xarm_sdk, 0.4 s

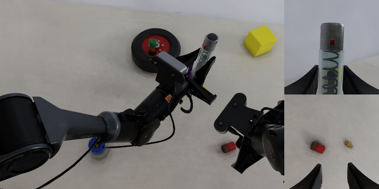R 266 -263 132, 40 0 -92, 79 -51 34, 34. L 412 -147 198, 80 -59 10, -59 -81 2, 30. Camera 10 -61 722, 48 7 -87, 14 -99 0
right.set_servo_cartesian([266.5, -263.0, 132.5, 159.5, -11.5, 61.6])
right.set_gripper_position(292)
left.set_servo_cartesian([412.2, -146.7, 197.6, 12.5, -84.4, 131.2])
left.set_gripper_position(255)

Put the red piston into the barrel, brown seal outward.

right.set_servo_cartesian([236.3, -270.6, 92.1, 163.0, 8.0, 83.5])
right.set_gripper_position(341)
left.set_servo_cartesian([412.3, -146.8, 196.4, 11.9, -84.5, 131.8])
left.set_gripper_position(0)
